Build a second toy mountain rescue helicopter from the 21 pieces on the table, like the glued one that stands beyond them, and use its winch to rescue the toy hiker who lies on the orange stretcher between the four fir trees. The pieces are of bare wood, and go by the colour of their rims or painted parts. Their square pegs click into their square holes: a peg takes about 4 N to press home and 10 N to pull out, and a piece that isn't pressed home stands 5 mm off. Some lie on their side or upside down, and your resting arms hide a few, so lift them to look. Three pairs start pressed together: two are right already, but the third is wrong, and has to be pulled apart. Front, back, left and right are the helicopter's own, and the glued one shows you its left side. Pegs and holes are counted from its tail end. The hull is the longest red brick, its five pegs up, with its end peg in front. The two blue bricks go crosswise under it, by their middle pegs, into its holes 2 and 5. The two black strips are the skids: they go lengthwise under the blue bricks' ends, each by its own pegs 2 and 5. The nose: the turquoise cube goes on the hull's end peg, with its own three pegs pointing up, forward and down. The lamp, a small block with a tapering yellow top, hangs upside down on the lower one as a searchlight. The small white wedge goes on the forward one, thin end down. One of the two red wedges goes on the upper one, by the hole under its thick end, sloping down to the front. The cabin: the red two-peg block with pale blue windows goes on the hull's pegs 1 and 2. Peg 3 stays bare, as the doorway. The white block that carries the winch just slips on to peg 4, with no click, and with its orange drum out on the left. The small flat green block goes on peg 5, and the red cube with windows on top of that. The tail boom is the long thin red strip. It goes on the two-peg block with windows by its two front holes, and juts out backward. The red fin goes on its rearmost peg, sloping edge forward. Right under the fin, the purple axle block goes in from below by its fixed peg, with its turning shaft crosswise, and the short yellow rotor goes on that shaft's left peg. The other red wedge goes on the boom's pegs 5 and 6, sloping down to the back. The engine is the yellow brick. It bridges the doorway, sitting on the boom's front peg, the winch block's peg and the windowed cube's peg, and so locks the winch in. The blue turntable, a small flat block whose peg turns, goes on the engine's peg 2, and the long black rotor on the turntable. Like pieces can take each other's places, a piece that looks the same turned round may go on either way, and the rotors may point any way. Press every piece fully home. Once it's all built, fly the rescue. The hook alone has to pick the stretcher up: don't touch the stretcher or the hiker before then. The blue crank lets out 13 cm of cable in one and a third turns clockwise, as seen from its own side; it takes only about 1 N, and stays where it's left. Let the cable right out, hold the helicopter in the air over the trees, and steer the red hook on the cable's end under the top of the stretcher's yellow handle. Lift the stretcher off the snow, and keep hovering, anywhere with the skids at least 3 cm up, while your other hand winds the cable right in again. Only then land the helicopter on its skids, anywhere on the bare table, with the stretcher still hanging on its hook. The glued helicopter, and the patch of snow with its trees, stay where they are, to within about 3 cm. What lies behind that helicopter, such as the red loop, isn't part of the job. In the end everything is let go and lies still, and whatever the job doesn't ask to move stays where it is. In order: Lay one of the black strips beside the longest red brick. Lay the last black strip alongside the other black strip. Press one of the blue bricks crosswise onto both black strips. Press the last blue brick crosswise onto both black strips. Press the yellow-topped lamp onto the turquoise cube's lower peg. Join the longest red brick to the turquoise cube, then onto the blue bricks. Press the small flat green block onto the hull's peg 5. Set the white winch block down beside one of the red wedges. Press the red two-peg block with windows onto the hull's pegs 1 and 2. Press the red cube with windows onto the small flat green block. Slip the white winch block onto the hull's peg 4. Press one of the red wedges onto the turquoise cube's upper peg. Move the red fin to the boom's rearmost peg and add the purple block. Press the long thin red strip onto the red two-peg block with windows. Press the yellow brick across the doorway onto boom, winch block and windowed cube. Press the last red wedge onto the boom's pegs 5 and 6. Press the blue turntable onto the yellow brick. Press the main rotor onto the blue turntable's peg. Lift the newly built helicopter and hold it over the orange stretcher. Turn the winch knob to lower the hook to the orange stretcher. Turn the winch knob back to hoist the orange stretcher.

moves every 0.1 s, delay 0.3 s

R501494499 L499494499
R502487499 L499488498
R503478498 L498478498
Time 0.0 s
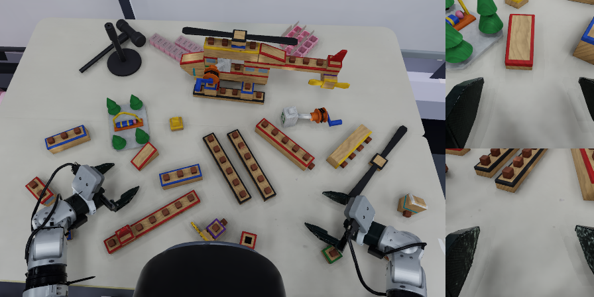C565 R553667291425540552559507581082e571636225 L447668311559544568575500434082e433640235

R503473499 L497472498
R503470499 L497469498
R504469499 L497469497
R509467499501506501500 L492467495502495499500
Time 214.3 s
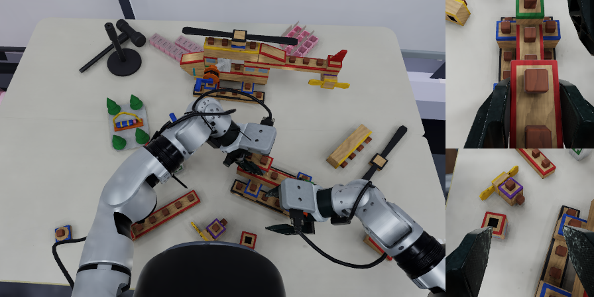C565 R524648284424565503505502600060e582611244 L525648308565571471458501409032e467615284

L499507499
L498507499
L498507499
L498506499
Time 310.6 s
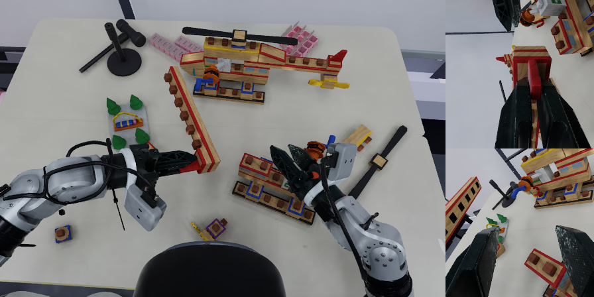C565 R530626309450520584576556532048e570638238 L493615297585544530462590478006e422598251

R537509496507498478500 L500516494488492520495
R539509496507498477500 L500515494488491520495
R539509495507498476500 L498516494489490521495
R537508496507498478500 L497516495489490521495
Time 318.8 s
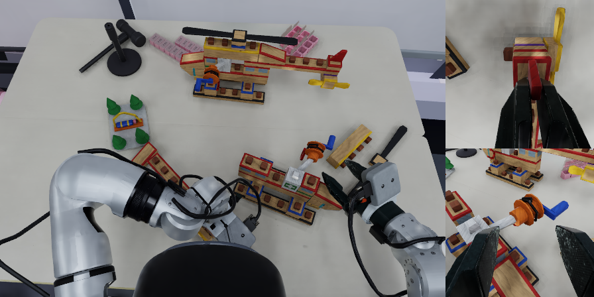C565 R555635303457536583589501546048e576628223 L497655281498600497426497433006e457598283

L482473501478497498495e482486490
L485467504480497491495e480485487
L487464504482497486495
L490463507487498481495
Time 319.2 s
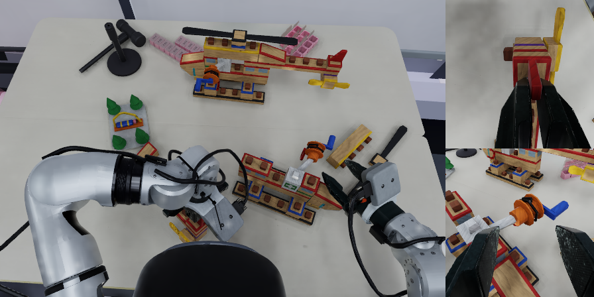C565 R555635303457536583589501546048e576628223 L489648281491596475429476434006e451594281

L493461509492499478495
L497464510495499476495
L500469508495498476495
L510479504493496477495
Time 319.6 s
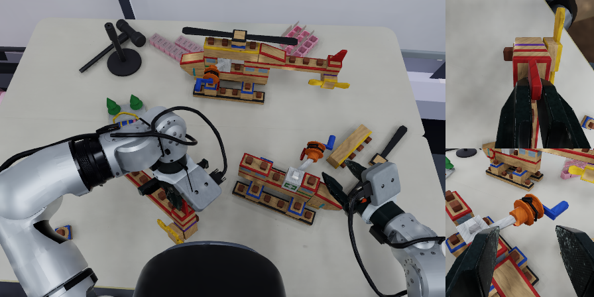C565 R555635303457536583589501546048e576628223 L484636284507591458428475435006e444589276

L517485501490495478495
L523491499487493480495
L525491499486493481495
R506500499499503497500 L526489499486492482495
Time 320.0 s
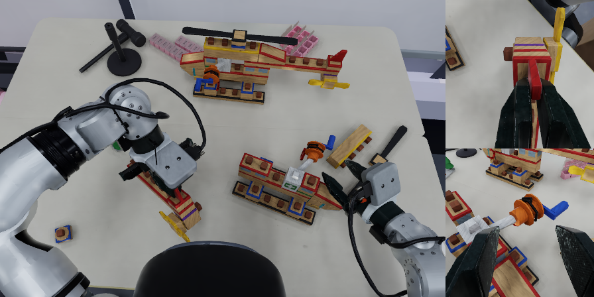C565 R555635303457536583589501546048e576628223 L484627287530583452426489434006e441585272

R513499498498507494500 L524488500486492482495
R526496496498510488500 L521486501485491483495
R535494495498511485500 L519486501485491483495e503506504
R529494496499508488500 L514487502490494487495e503501502
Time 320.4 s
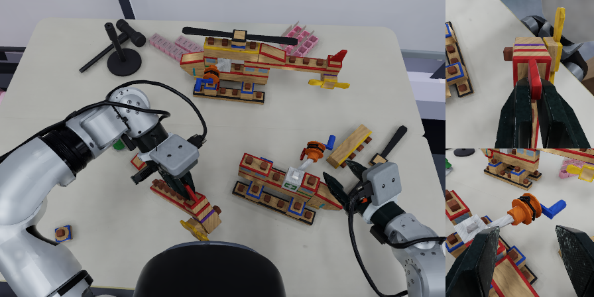C565 R557635303459538583590500544048e576628222 L491627285548566442429490430006e441589275

R531492496500508487500 L512488502490494488495
R536490494500509486500 L512487503489493488495
R531491495500508488500 L510488503490493489495
R532490495500509488500 L509488504490493489495
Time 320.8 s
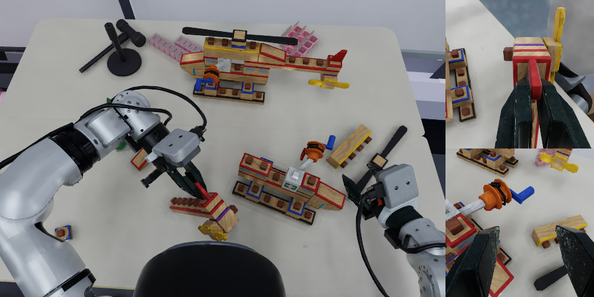C565 R566634300474545585593488535048e578623220 L496624285561548437434488426006e442592276

R531490495500508487500 L508487505490493489495
R531491495499508487500 L507486505490493489495
R527492496500508488500 L507486505490494490495
R524495496500508489500 L506486505491494490495
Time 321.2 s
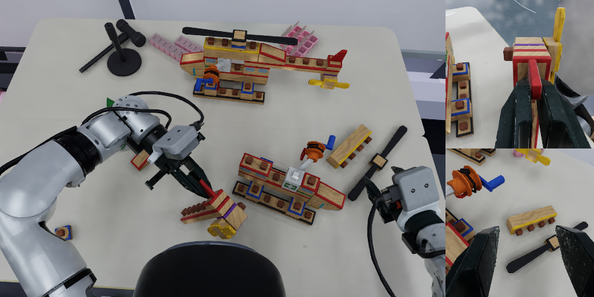C565 R575631298488549586593475527048e578620218 L498623285570534437438484423006e442594276

R522497496500508489500 L505487506491494490495
R518497498500507490500 L504488505493495491495
R514498498501506491500 L503488506493495492495
R513499498501505491500 L502488505494495493495e495511498
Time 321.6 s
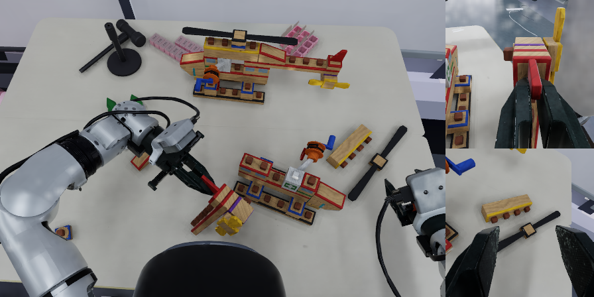C565 R583630296501551586591463520048e579617216 L500621286576520438442479421006e441597277

R513501498500505491500 L502488506493495492495e495512498
R512501498500505490500 L501488506495495493495
R511501498500505491500 L502488505496496493495
R508501498500504494500 L502490504497497494495
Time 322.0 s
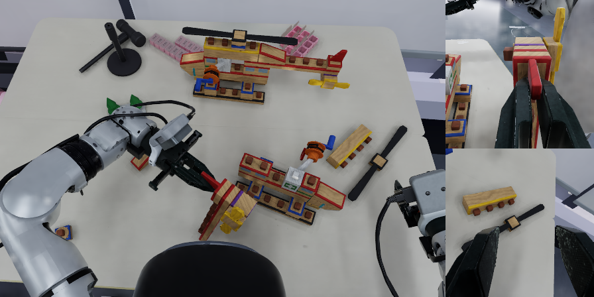C565 R588629296512550586588454515048e579617216 L500619288580509441445475420006e440599277

R506501499500502497500 L502491503498498496495
R504500499 L501492502500499497495
R503500499 L501492502500499497495
R503500499 L501492502500499497495
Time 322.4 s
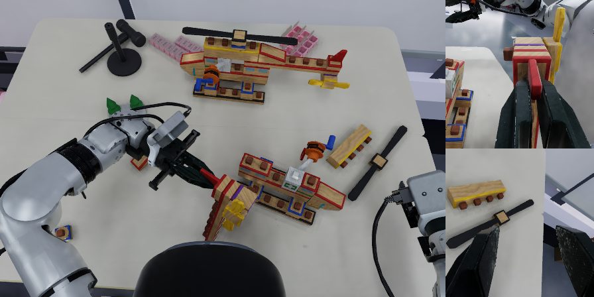C565 R590630295519549585584448512048e579616215 L500618288583503444447473420006e439602276

R503499499 L501492502500499497495
R503499500 L501494501
R502499500 L501496501
L500497501
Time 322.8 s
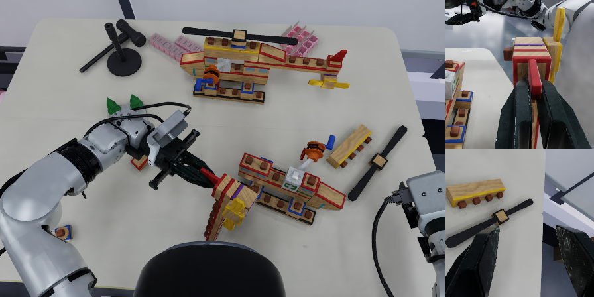C565 R590630295519549585584447512048e579616215 L501618289583502444447473420006e439602276

hold
hold
hold
R506501499500503493500 L499497503494497496495
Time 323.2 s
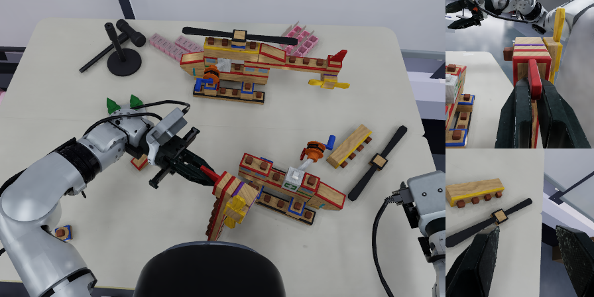C565 R591630295520549585584447512048e579616215 L501616289583501445447474419006e439602276

R512502497501506486500 L498494506488494492495
R515503496501507480500 L496493510484491489495
R513502495501506479500 L494493511483490489495
R510500496502505478500 L492493512483490489495e491520492
R508498496502504478500 L490494512482490488495e491522490
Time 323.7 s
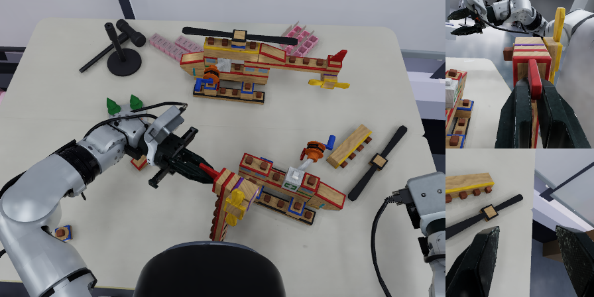C565 R594630294529546584579439507048e578616214 L500615290585492448448470420006e439603275

R505497496503502478500 L489494512483491488495
R503497496503501477500 L488493512485491489495
R499495497504498477500 L486495513484490489495
R496495497503497478500 L484496512484490489495
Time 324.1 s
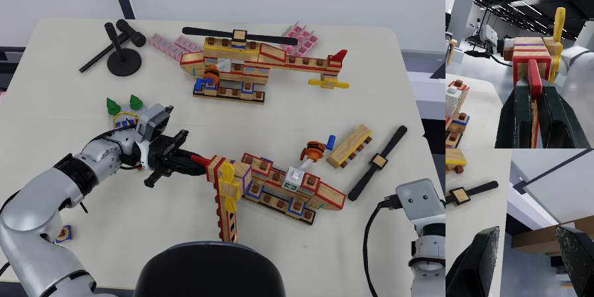C565 R598630292545536582560420502048e578615213 L497614294588470463454459421006e436610273

R492494498504495478500 L482495512484490488495
R489493498505494479500 L480495511485490488495
R485494498505492479500 L480497510485489488495
R483494498505490480500 L482499509485489488495
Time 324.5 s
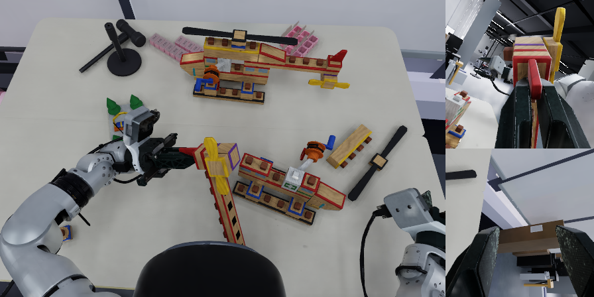C565 R599629291553521582537407500048e577613211 L492613299587454482458449425006e433616268

R479495497505488481500 L492505508486489489495
R477496496506487482500 L502510509486488491495
R474497495506486483500 L514516508486487492495
R471498494506484485500 L521519508485486493495
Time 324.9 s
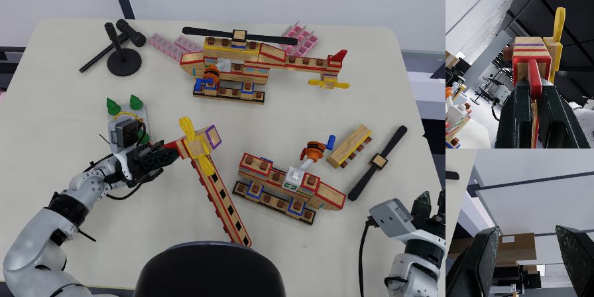C565 R595627290548504588512401498048e577610209 L486615303581442506461439431006e431626261

R468500492506483486500 L523518507486486494495
R465502491506482488500 L521517507485486494495
R461507491505484489500 L517514505486488494495e523528478
R458511491504486489500 L514512504486489494495e525526477
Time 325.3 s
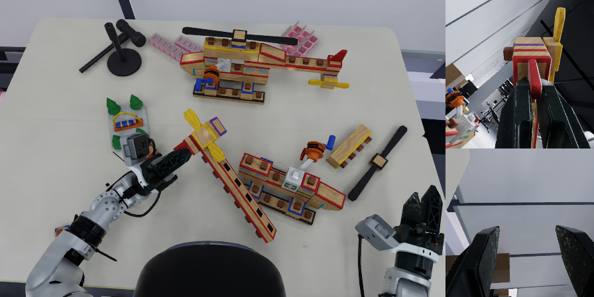C565 R587625288532490594492401492048e577607208 L491621307573438530466430437006e435636254

R464512492503489491500 L511509501491492497495
R464512491503490493500 L510508500492493499495
R461513491503490494500 L510508499491494498495
R459514492504490493500 L511509498490494496495e524514480
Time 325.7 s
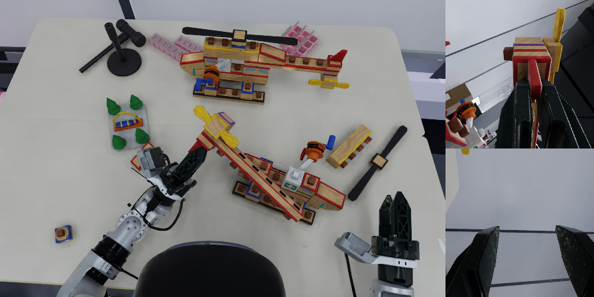C565 R574627287511481597480404483048e577608209 L495627310561441552470421446006e443645248

R457513491504490493500 L511508498491495496495e526514480
R459511491503490495500 L509506497493496497495
R463509491503491496500 L507504497495497500495
R470507492503492497500 L509502495496498499495
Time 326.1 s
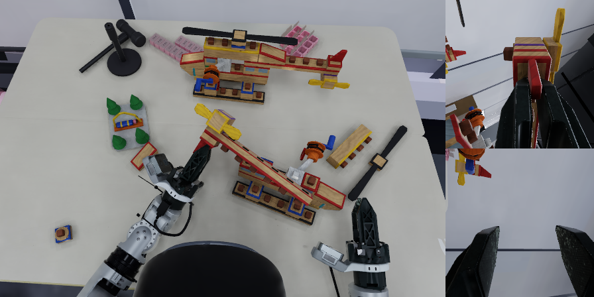C565 R561629286497473596474407474048e577615212 L497630312553446565471416453006e448649243

R476505493502493498500 L508500494e514504490
R480503494502494499500 L508499493e513504490
R483502495501496500500e494509496 L508498492
R485502496501497500500e494509495 L508499492501503501495
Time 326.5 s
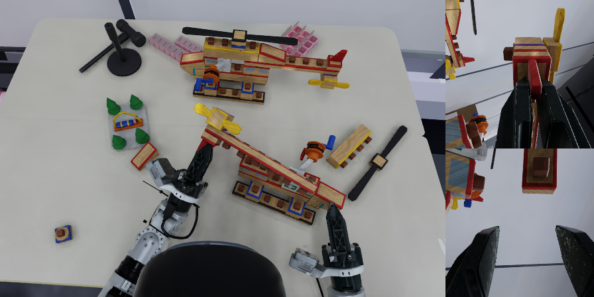C565 R550632284485469594471411466048e575622212 L497632314547450573472414458006e453651240

R486501496501496501500 L509499492501503501495
R487501496501496501500 L508498493
R488501496501496501500 L505499496e509502495
R488501496501497501500 L502500498e510502495
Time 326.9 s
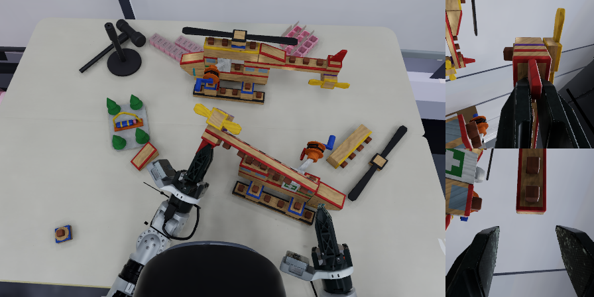C565 R545632283481467592470412462048e574625212 L498632313547450573472413458006e456652238

R491501497
R494500498 L499502500
R496500498
R497500498
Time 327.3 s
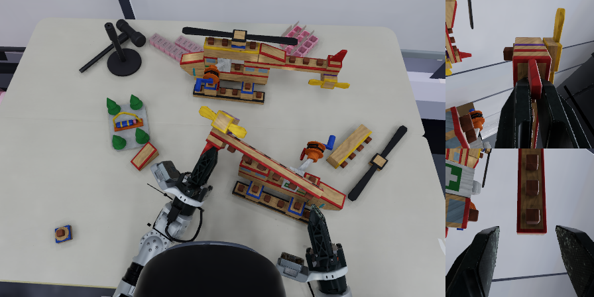C565 R542632283477465591470414459048e573626212 L499631312548449571472414458006e458652237

R497500498
R497500498
R498499498
R499498499
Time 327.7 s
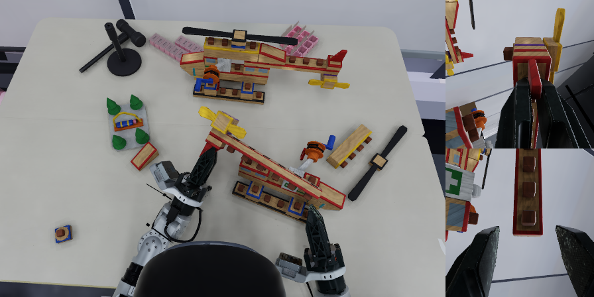C565 R541633283476465591470414459048e573626212 L499632311548450571472414458006e458652237

R499498499
hold
hold
hold
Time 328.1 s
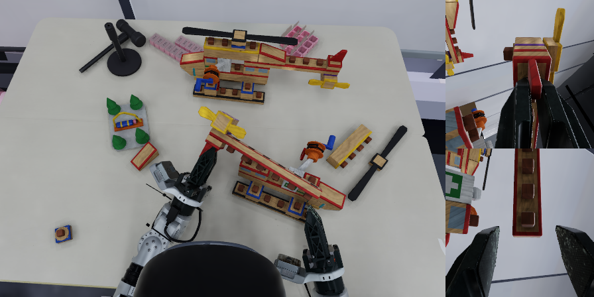C565 R541633282477465591472413460048e572627212 L499632311548450572472414458006e458653236

hold
R498497510501500501500
R495494517
R495494517501501501500
R496496513
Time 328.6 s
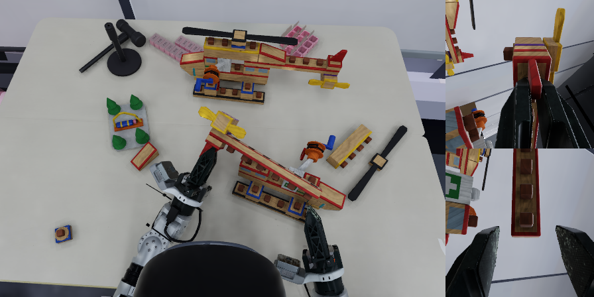C565 R540632282477465591472413459048e572627212 L499632311548450572472414458006e458653236

R496496512
R497497509
R497497508
R498497508
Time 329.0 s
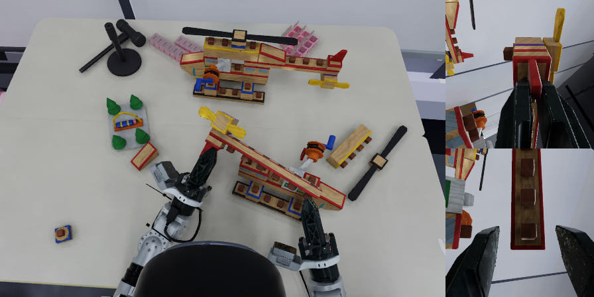C565 R539630288478464591472413459048e572630215 L499632311548450572472414458006e458653236

R497496509
R498497506
R498497506
R498497507
